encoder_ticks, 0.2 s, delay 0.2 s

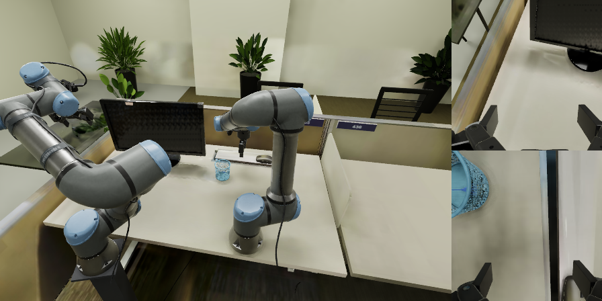R joints -85 -99 -114 -57 90 -64, 505 -392 113, 0 0 -100, 93 -37 0, 87. L joints -44 -54 -111 -84 70 41, 377 369 429, 49 0 -87, 0 -100 -1, 88. Camera -603 -123 921, 81 -12 -57, -15 -99 0
1086,919,748,1404,3075,1320,87,1544,1436,789,1092,2841,2517,88

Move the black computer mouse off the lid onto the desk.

891,759,872,1439,3074,1150,88,1544,1436,789,1092,2841,2517,88
